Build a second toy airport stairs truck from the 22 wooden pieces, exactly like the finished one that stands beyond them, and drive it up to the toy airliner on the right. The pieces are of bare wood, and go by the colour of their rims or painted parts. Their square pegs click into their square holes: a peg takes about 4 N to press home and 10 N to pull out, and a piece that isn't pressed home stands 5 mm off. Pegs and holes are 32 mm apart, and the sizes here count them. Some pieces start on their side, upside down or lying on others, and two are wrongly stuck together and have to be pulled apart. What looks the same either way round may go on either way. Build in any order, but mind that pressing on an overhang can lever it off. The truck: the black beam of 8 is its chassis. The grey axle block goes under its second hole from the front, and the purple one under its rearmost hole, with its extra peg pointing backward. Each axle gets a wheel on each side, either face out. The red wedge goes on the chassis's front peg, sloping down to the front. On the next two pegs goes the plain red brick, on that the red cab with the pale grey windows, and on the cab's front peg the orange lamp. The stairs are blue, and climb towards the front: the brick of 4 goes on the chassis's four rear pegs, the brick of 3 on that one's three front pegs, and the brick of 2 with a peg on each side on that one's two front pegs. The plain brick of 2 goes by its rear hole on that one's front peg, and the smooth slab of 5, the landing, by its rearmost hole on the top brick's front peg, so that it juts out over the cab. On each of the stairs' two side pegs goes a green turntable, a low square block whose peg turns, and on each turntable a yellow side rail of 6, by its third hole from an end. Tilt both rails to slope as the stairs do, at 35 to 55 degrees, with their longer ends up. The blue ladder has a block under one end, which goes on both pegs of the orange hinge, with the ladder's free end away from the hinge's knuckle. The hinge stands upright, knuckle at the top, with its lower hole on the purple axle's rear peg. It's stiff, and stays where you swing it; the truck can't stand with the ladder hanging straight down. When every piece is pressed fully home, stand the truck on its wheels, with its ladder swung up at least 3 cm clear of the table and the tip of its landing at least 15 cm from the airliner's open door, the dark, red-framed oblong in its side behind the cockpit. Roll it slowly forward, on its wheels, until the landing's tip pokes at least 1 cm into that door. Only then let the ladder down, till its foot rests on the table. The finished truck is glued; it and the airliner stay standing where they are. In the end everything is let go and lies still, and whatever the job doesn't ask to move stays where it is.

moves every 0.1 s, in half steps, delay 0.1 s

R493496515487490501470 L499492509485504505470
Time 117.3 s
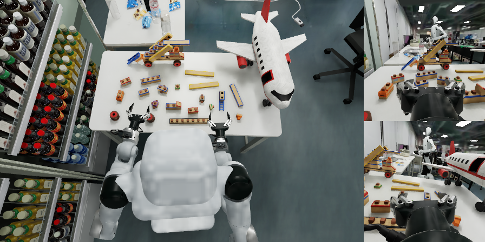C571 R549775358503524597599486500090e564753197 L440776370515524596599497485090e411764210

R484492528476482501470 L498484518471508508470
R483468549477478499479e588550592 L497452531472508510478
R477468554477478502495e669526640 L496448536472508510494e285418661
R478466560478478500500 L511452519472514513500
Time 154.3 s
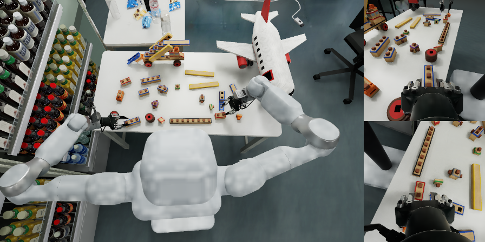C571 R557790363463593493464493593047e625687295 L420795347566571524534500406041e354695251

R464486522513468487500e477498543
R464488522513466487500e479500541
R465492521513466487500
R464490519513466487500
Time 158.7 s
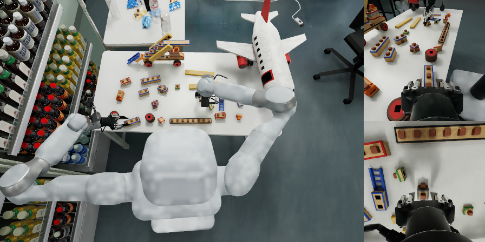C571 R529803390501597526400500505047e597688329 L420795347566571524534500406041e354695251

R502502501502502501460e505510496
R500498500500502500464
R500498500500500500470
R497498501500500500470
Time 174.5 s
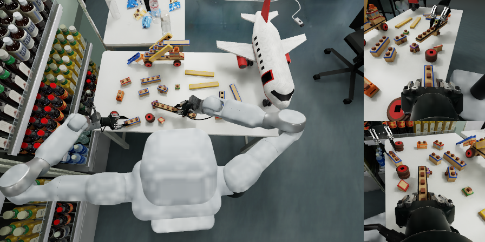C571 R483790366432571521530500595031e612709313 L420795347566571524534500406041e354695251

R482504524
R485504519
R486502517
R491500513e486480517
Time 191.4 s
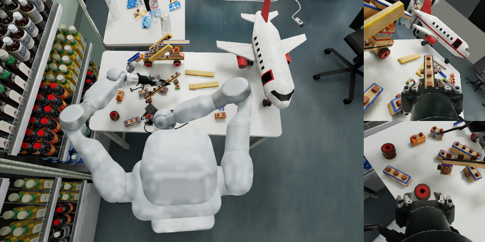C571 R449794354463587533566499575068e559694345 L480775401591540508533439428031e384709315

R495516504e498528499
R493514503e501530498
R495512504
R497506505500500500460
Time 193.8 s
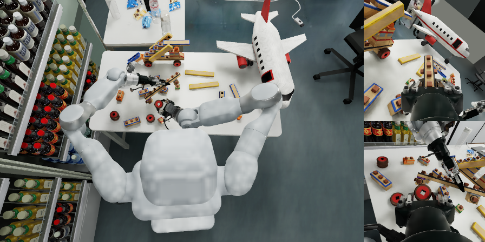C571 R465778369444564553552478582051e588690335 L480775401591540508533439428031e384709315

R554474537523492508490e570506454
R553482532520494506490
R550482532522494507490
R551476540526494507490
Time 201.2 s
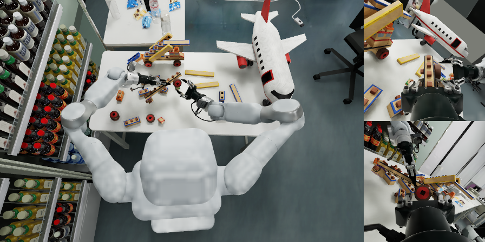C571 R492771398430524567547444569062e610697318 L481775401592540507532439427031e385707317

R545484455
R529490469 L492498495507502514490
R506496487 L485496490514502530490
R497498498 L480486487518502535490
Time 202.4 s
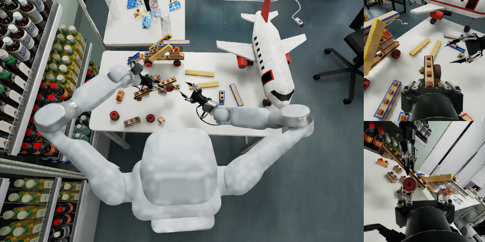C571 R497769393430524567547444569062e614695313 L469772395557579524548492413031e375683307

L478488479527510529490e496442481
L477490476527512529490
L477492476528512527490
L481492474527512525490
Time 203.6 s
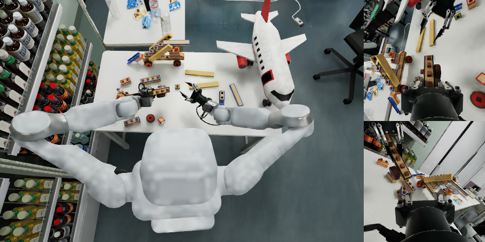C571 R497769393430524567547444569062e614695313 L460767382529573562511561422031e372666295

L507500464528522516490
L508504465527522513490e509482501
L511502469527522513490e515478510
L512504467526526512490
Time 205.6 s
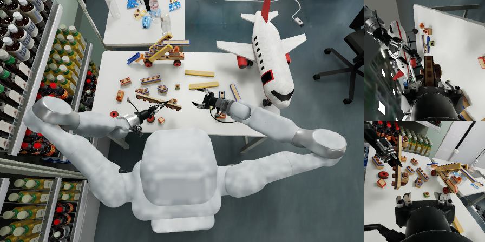C571 R512759371432555548535467588068e629686285 L479767366576530557462593502031e383665309

R457488444478496490500 L516502508510524499490e509514515
R447490442478494490500 L517502506510524499490
R469492466490496494500e493496522 L508498510507514500490
R467498469490498494500e488494533 L511502505506516499490
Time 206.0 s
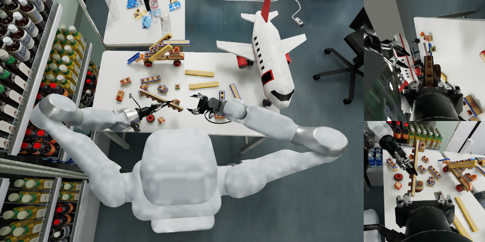C571 R505758362434565539531477592068e628684288 L482768367584527548463592512031e385667312

R455506459480500490500 L517500504507522497490
R440502449479496489500 L517502506508524498490
R463498472487496494500 L510500506506514499490
R463506476487498494500 L510500506504516500490
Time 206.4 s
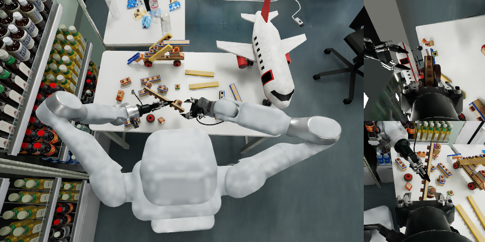C571 R495759353438573529529487595068e621679300 L485768368590524536467592521031e389669317

R452516474480500490500e444456576 L517500504504522498490
R438518467480496487500e426444590 L518500509507526497490
R468510487489498491500 L508502505503516499490
R467518493494508494500 L509502508503514499490
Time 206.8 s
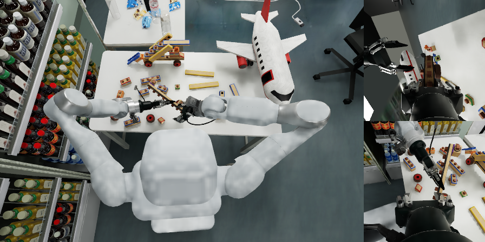C571 R486762347443580518527497596068e610673314 L488769368595523523471592527031e394672321

R452528493493516493500e427470565 L515500503504522498490
R435536479488514492500e403464578 L519500507504526498490
R466522494494508494500 L509500508503516499490
R467526503498512496500 L509502508501516498490
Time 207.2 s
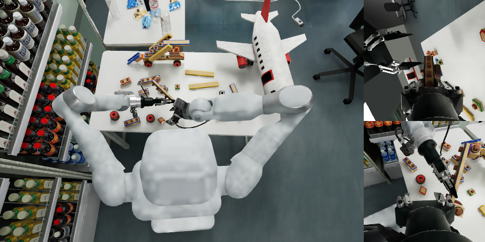C571 R477767345448583519536500593068e598668324 L491769369597521511476592532031e398675324

R455538507498522496500e413488554 L513502501499522497490e516528515
R442546498496524495500e391492563 L517502506501526498490e521534518
R469530504499514494500 L509498508501514498490
R466530504499514497500 L503500509
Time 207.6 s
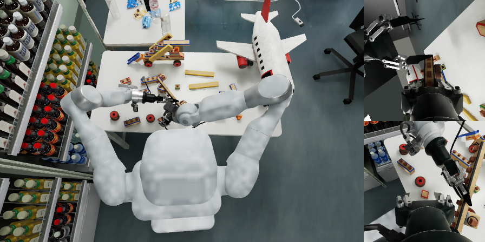C571 R468774346454585525549500587068e580668335 L494769370598520496483592535031e401679327

R455540511499522497500
R447546504497520498500 Le485508493
R464530508498514499500 Le482508491
R475526510498512499500 L498496499
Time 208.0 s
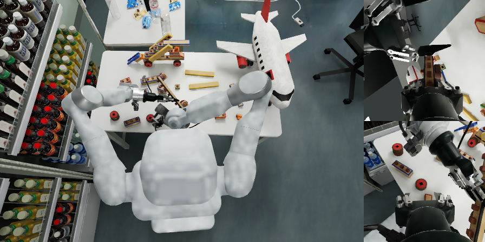C571 R461781347459586530559500581068e569672340 L494769370598520496483592535031e401680327

R479528510498510499500
R480528509500508500500e481546514
R485522509500508500500e491548511
R486518503497506501500
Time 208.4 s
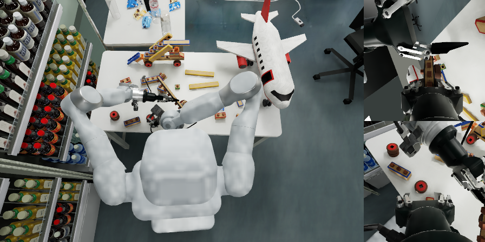C571 R457787349462586533565499576068e562679343 L494769370598520496483592535031e400681327

R488514504 Le484508492
R491514506500504500500 Le482510491
R491514506500506500500e497534505
R492514505e500540504
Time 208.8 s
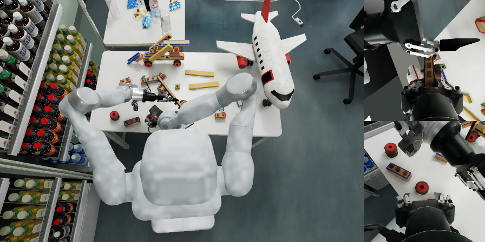C571 R455789350463587534566499575068e561683344 L494769370598520496483592535031e398682326

R491512503
R496506507
R498502503
hold
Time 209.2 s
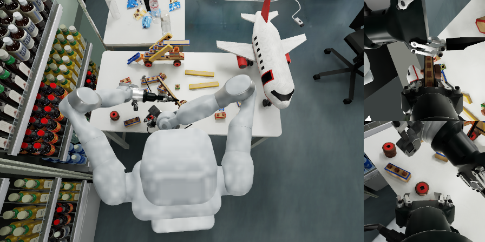C571 R454791350463587534567499574068e560687345 L494769370598520496483592535031e398682326

hold
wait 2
R493518507
R487532513
R494528510
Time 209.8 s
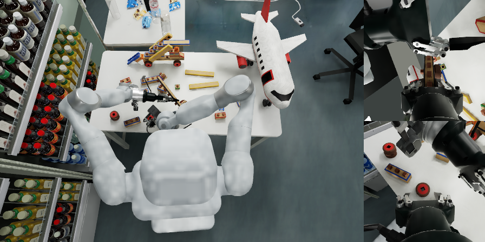C571 R452792351463586534567500574068e560689345 L494769370598520496483592535031e398682326

R496524509e503542499
R492524512e506550499
R494526510
R494518510
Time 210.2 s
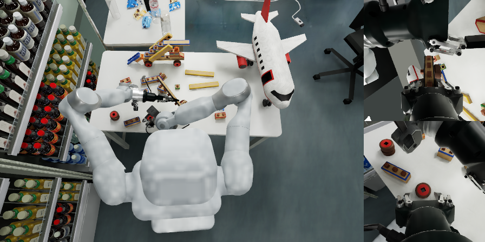C571 R451798353463587534567500574068e559696345 L494769370598520496483592535031e398682326

R494514506
R496514507e504532498
R497516508e505538496
R498516506
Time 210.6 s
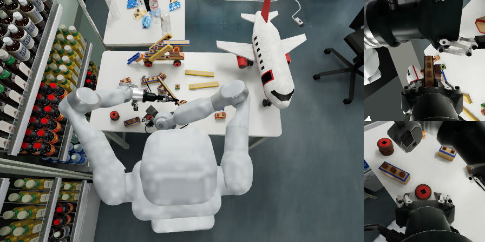C571 R449801354463587534567499574068e558700345 L494769370598520496483592535031e398682326

R497512508
R500506504500502500460
R500502500500502500460e503512499
R502500501500502500460e504510498
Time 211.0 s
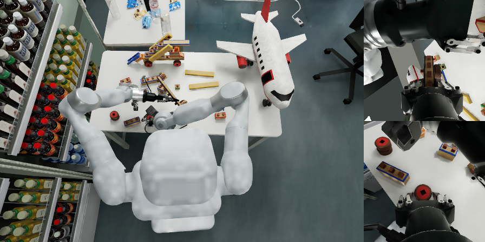C571 R448802355464587534568500574051e558703345 L494769370598520496483592535031e398682326

R502500501500500500460
R503500502500500500460
R503500502500500500460
hold
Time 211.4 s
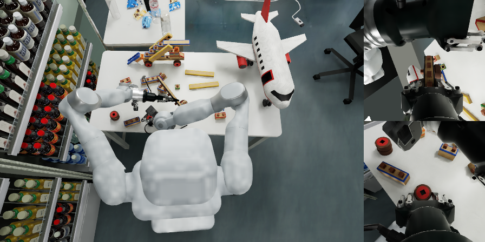C571 R448802355463587534568500574051e559703345 L494769370598520496483592535031e398682326

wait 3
R500480500500496500490 L504512491495496504490
R500458500503492499490 L509524479489494510490
R511442490504482500490 L506516480491496506490
R528440475506474502490 L503502492
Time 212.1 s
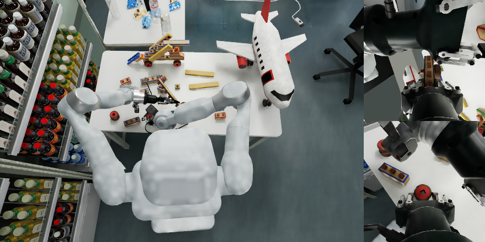C571 R449797355462587533564498577051e561700344 L495772367597524497478593530031e397681325

R532450476506478502490
R538462467504478500490 L498498503
R544464462506476499490
R551466461506476499490e552434479
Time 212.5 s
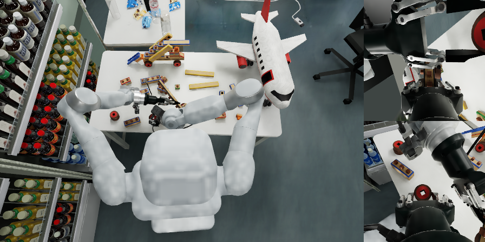C571 R457788350457585530550495586051e572691342 L495772367597524497478593530031e397681325

R549466460506476502490e552428474
R556466465509476501490
R554470464507478500490
R556468472507476500490e560438455
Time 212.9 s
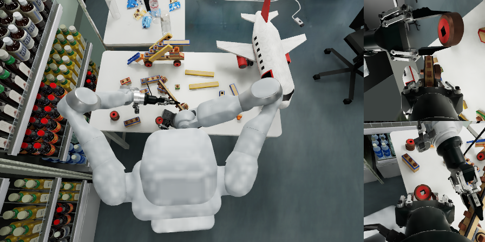C571 R468780342451583526533490594051e586678335 L495772367597524498478593530031e397681325

R558464480508476503490e565430444
R560464488509478501490
R560466498509480501490
R560464510509478501490
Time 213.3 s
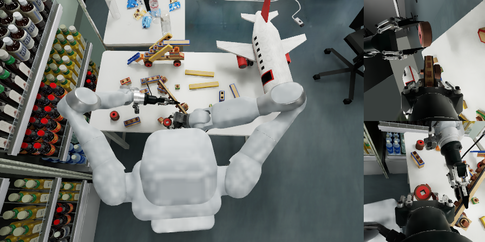C571 R478774339446581523518485597051e598669325 L495772367597524498478593530031e397681325

R559466516508480503490e558456425
R554466527509480504490e545460429
R558468540511480502490
R553468546511482502490
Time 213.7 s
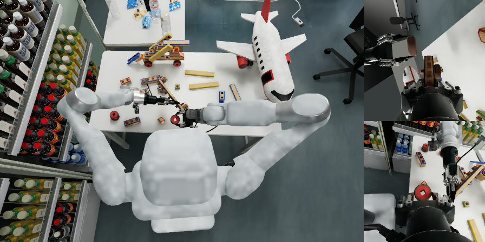C571 R491766343440578517499478598051e610662309 L495772367597524498478593530031e397681325

R549470550511482502490
R545474548509482504490
R542478546509486504490e526514467
R534482536508490503490
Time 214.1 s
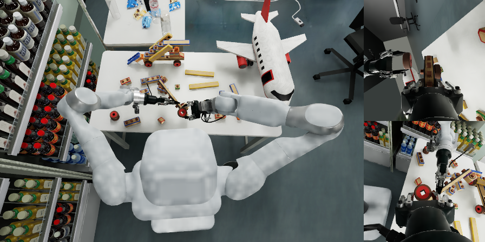C571 R499762350437576514488472595051e616662301 L495772367597524498478593530031e397681325

R518496531506492502490
R512510526506494502490
R509518520502494501490
R507514514502496501490
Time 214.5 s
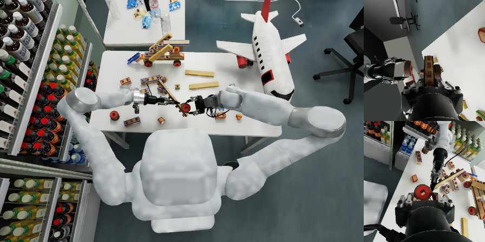C571 R503762356435574513482467593051e618664299 L495772367597524498478593530031e397681325

R506512516503496499490
R504510512
R504512512502496501490
R503512509502494501490
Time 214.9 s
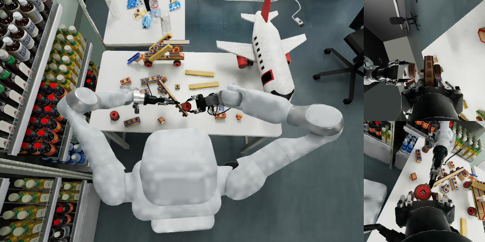C571 R504763359434574513480465592051e617665301 L495772367597524498478593530031e397681325

R505510508
R502504504
hold
hold
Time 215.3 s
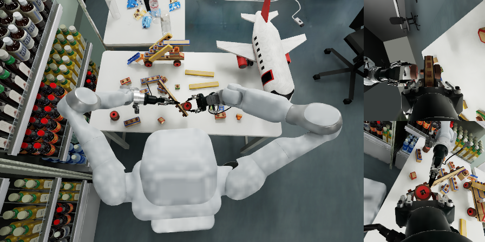C571 R504764359434574513479465591051e617665302 L495772367597524498478593530031e397681325

hold
R499508502
R500512504
R500512504499500502490
R498510503
R500508504
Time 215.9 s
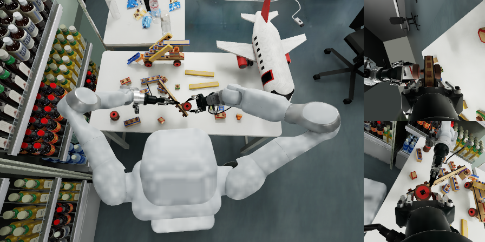C571 R504766360433573512478465591051e616665303 L495772367597524498478593530031e397681325

R498508503
R497508505
R498506503
R501504503
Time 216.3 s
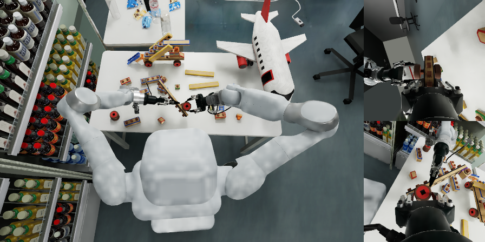C571 R503768361433573512479465591051e615666304 L495772367597524498478593530031e397681325

hold
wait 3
R499508502 L503498499
R498512503501500503490 L503496499
R501514503 L503494499501500498490
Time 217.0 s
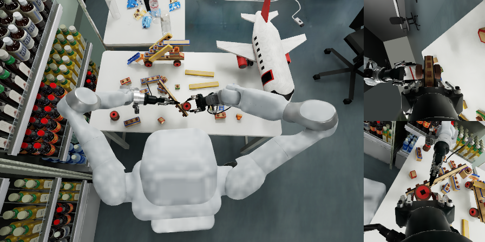C571 R503769361433573512479465591051e615666305 L495772367597524498477593530031e397680325

R502514501 L506490499
R502508501 L506490499
R501506498 L506492499
R501504498 L506490499
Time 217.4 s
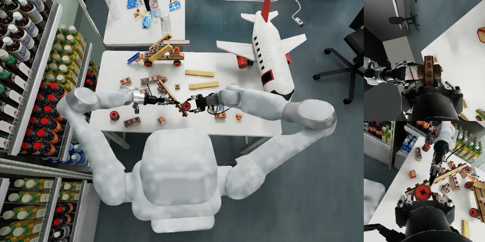C571 R503770362432572512479465591051e615667306 L495772367597524498477593530031e397680325

R501504498 L506490499
R502498497 L503496499
R502492497 L500502500
R502490497 L499508502
R502494497 L496510502
R499496497 L496510502
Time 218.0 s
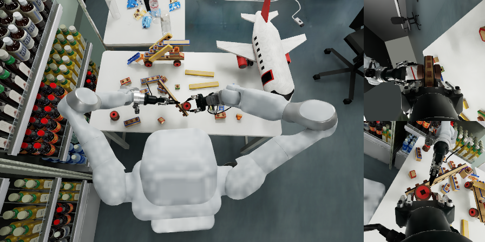C571 R503769361432573512479465591051e615667305 L495771367598522498480593530031e397681325

L494512501
L494512501
L494512501
L494512501
L494512501
L494510501
L494510501
L494508501
L496508502
L496508502
L494508501
L494508501
L494508501
L494508501
R500500500 L497504501
L500500500500500500490
R500502500500500500514
R500502500500500500511
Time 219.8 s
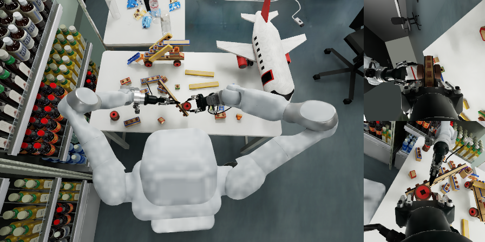C571 R504769361432572512479465591052e615667305 L496771367598522497480593530031e398681325

R500502500500500500510
R505506503
R507506504
R507506504
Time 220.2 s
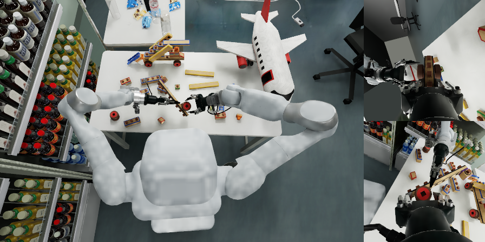C571 R503768361432572512479465591062e616667304 L495772367597522498479593530031e397682326

R505506503
R513494501
R520484499
R533464497
R541452491
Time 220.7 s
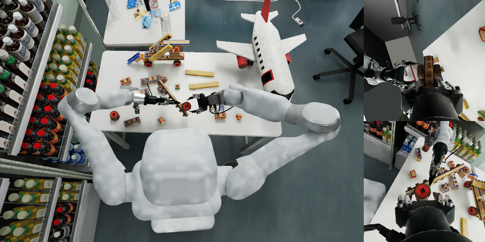C571 R507765360432573512479466591062e618667301 L496772367598522497480593530031e397681325

R527466496 L504502505500484500490
R507488500 L506504509497466501490
L509504504493462500490
L513500501491464499490
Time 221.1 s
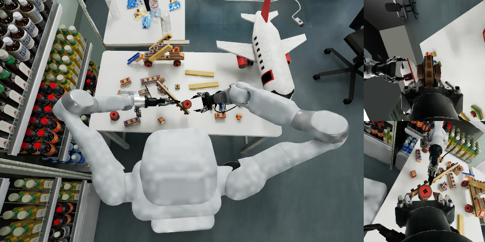C571 R511761360432572512479465591062e621667295 L496773370596523516474593524031e393681322

L514500504488464500490
L513502506486464500490
L516502505484466499490e474510481
L516502505481468500490e478514483
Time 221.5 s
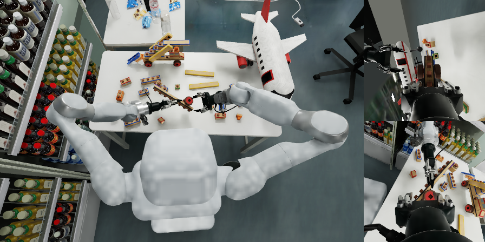C571 R511761360432572512479465591062e621667295 L498774373588526539468595508031e388681318

L516504505478468498490
L517504506478468498490
L518506505475470498490
L518504505473474497490
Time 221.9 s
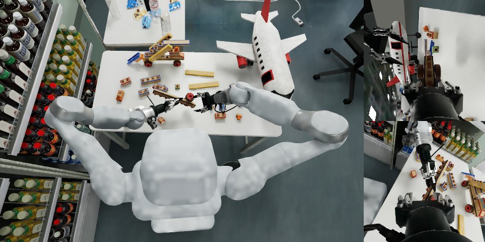C571 R511761360432572512479465591062e621667295 L499776375578533553469594487031e385683317

L517504506473476497490
L517504506471476498490
L519504507469478497490
L521502509470480495490
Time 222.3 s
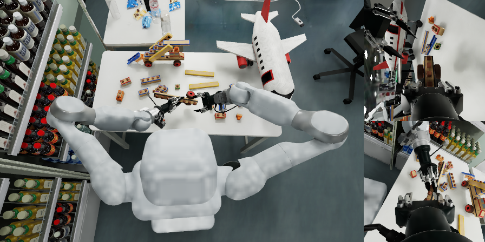C571 R511761360432572512479465591062e621667295 L501778377568544559476589462031e386684317

L517504511470480495490e502512504
L518504509467482496490e502510504
L517504511467484493490
L515502517467484493490
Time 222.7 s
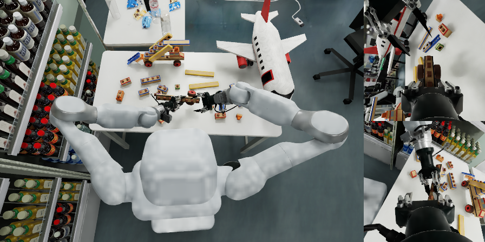C571 R511761360432572512479465591062e621667295 L504780379561556556486577438031e387685318

L514506516465486492490
L515502517466488490490
L511506516466490490490
L511506516466492490490
